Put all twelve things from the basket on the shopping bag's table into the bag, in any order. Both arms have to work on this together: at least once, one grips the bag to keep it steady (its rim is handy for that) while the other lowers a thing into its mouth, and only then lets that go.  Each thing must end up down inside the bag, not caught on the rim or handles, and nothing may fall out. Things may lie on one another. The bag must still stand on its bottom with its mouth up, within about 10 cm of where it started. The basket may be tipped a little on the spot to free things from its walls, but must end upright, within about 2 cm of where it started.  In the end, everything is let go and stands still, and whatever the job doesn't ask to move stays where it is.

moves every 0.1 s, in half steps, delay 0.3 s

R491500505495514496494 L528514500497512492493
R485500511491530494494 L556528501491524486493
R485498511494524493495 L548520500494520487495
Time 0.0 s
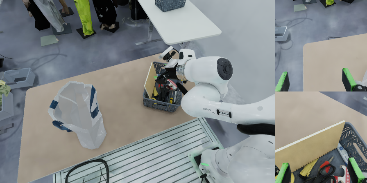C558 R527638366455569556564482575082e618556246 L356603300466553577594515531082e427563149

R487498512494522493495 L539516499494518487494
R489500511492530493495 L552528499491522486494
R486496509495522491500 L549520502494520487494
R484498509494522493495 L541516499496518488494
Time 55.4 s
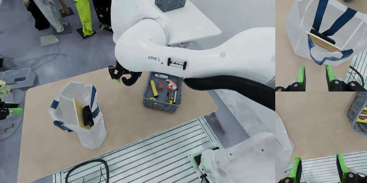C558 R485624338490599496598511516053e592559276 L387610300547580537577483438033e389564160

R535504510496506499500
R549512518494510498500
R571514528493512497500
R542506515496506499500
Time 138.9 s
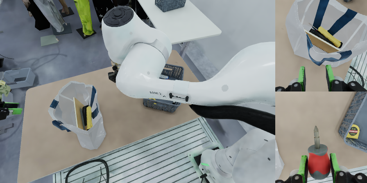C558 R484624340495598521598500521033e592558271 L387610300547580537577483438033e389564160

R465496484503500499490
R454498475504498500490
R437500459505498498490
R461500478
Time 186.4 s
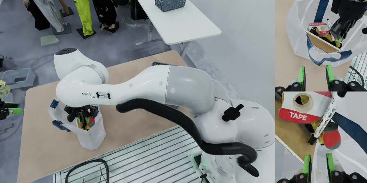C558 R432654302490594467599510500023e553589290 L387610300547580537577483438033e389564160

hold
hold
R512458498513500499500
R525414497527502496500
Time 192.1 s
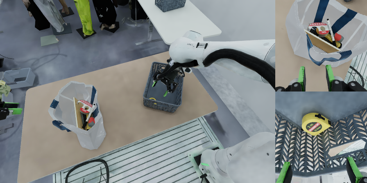C558 R528664349462585463570501429079e603557278 L387610300547580537577483438033e389564160

R487558488
R484578485
R490544494
R491536494
R490542492500498500500
R487558488
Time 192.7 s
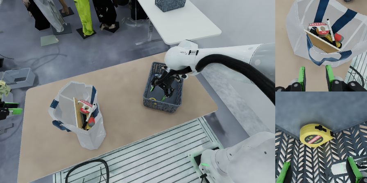C558 R526676346462585463570500429079e600558281 L387610300547580537577483438033e389564160

R491534496
R494518498
R497518497
R496528494
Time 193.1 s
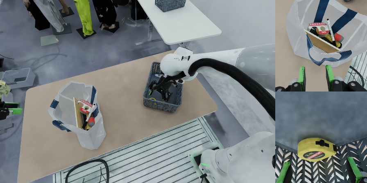C558 R524684345463585463571500429079e596560284 L387610300547580537577483438033e389564160

R495524496
R497512497
R497512497
R496514499
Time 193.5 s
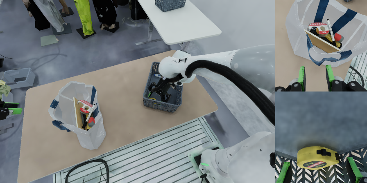C558 R523688344463585463571500429079e595561286 L387610300547580537577483438033e389564160

R496518499
R498512499
R495504496499498502495
R492500493499498502495
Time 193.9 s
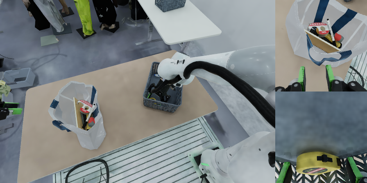C558 R523691343463585463571500429079e594561287 L387610300547580537577483438033e389564160

R496500494
hold
R500500500500502500460
R500500500500502500460
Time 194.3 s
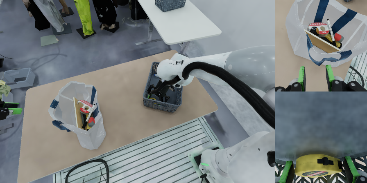C558 R522691342462585462572501430074e593562287 L387610300547580537577483438033e389564160

R502502501501500498460
R503502499501500498460
R503502499501500498460
R501502498500500500460
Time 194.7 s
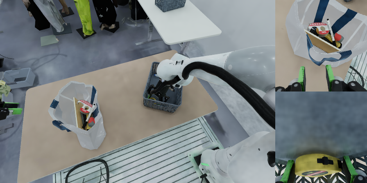C558 R522691343462584462571501430070e593562287 L387610300547580537577483438033e389564160

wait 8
R508470507
R514438512
R520396521
R521380523
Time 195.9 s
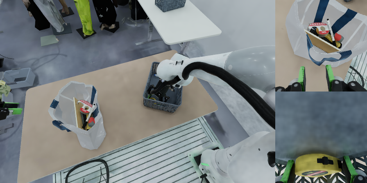C558 R522691343463585463571501430070e595561285 L387610300547580537577483438033e389564160

R507382516
R493384506
R464390488503496497490
R449398477506492496490
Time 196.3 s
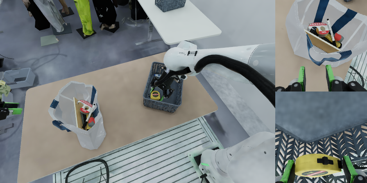C558 R526669347462585463571501430070e601558278 L387610300547580537577483438033e389564160

R432410466507492494490
R430416465504492495490
R426422464504492495490
R422424462504492495490
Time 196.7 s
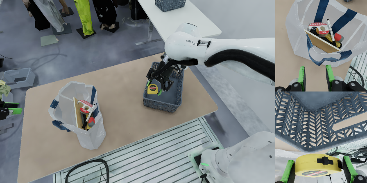C558 R516648342466587464574502433070e604556272 L387610300547580537577483438033e389564160

R431444468504494495490
R440460474504496495490
R447468477503496497490
R462472482
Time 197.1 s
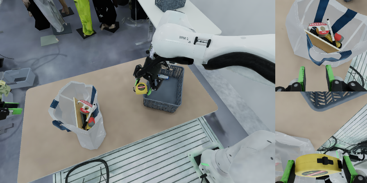C558 R500634334470589466578502438070e601556271 L387610300547580537577483438033e389564160

R460476482501498498490
R452478479503496497490
R435474468503496497490
R457480478
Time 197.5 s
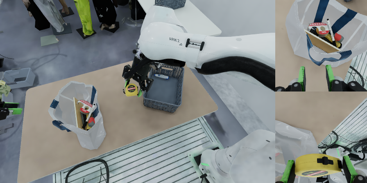C558 R491630329472590467580503440070e598557272 L387610300547580537577483438033e389564160

R461486484501498498490
R450488480503496499490
R432486466503496497490
R456490480
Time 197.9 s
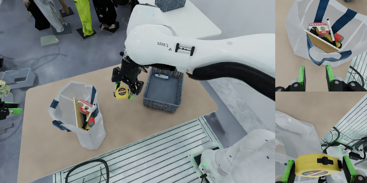C558 R481627324474591468581502442070e593558274 L387610300547580537577483438033e389564160

R458490485503498499490
R448490479
R432492466503498497490
R456496480
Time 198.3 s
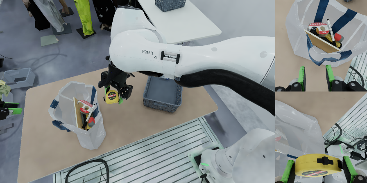C558 R470626318476592469583503444070e587560276 L387610300547580537577483438033e389564160

R458492485503498499490
R451490478
R432492466503496497490
R454496481
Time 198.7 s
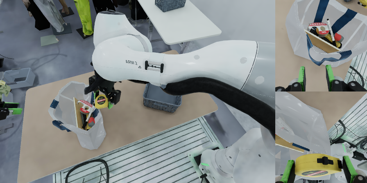C558 R459627313478593470584503446070e580564279 L387610300547580537577483438033e389564160

R460506493
R457520494
R439534486500498500490
R459520494
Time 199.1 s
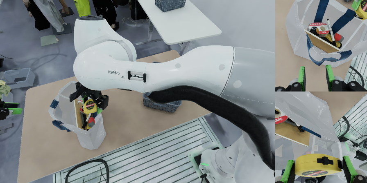C558 R448628308479593471585503447070e572568281 L387610300547580537577483438033e389564160

R474520507
R476532512499500502490
R464554509
R470542510499500504490
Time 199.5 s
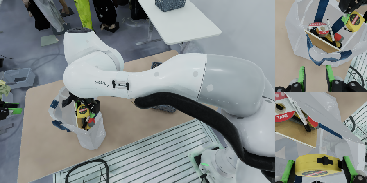C558 R440634305480593471586502448070e566573284 L387610300547580537577483438033e389564160

R480520507
R485512505
R481522505
R482520508
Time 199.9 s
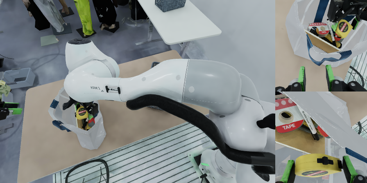C558 R434645307479593470586503449070e561578286 L387610300547580537577483438033e389564160

R487510506
R492504503499502502490
R491506505
R491506505
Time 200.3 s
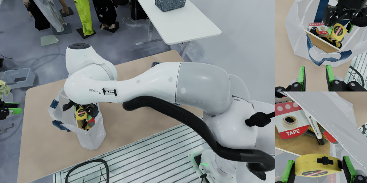C558 R431650308478593470586503449070e559581287 L387610300547580537577483438033e389564160

R490504504
R490502503
R492500503
R497496503
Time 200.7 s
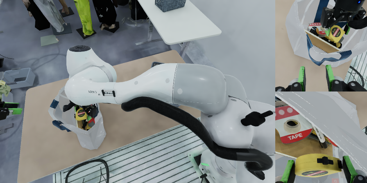C558 R430653308478593470585503448070e558582287 L387610300547580537577483438033e389564160

R499492504
R499492504
R499492504
R499492504
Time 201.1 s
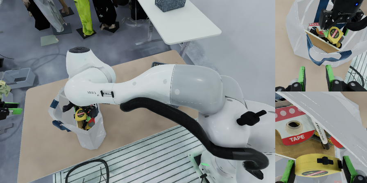C558 R429654308478593470585504448070e557583288 L387610300547580537577483438033e389564160

R502496501
hold
hold
R500498500499500502514
R500498500499500502509
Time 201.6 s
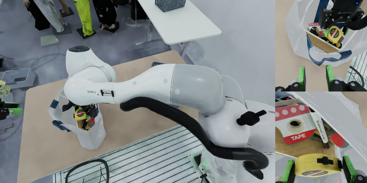C558 R429653308477593470585504448070e557583288 L387610300547580537577483438033e389564160

R500500500500500500509
R502500501500500500505
hold
hold
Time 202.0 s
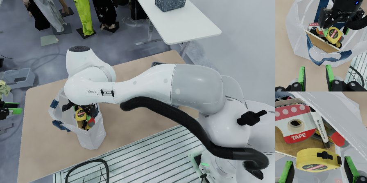C558 R429653308477592470585504448079e557583288 L387610300547580537577483438033e389564160

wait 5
R524458494
R548416489501500496500
R565388483
R561398483502500494500
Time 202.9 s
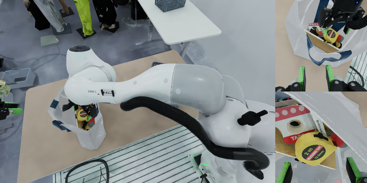C558 R430651309477592470585504448079e559580287 L387610300547580537577483438033e389564160

R566424503506498496500
R578430516508494497500
R575458532510490497500
R562490540510490496500
